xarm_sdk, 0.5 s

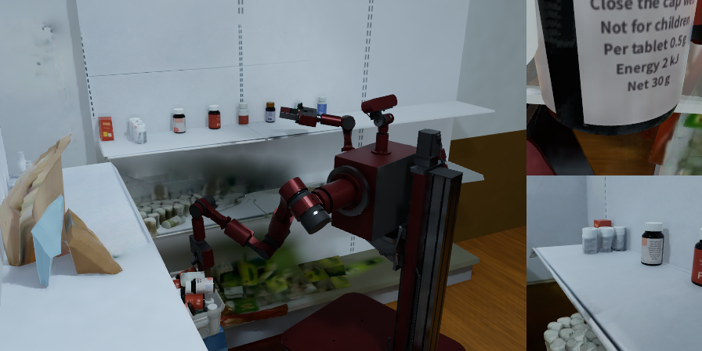R 565 -36 126, 72 67 15, 68 -73 1, 92. L 544 430 -471, -2 -7 -100, 96 -28 0, 74. Base. Camera -920 1466 605, 69 -64 -34, -68 -73 0
right.set_servo_cartesian([564.5, -36.0, 125.9, 5.6, -81.3, -142.8])
right.set_gripper_position(848)
left.set_servo_cartesian([544.2, 429.5, -470.9, 180.0, 4.4, 73.8])
left.set_gripper_position(680)
base.move(0.0, 0.0, 0.0)

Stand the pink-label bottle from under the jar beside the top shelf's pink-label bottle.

right.set_servo_cartesian([564.5, -36.0, 126.0, 6.2, -81.3, -143.4])
right.set_gripper_position(846)
left.set_servo_cartesian([546.3, 442.2, -487.2, 180.0, 12.3, 74.0])
left.set_gripper_position(685)
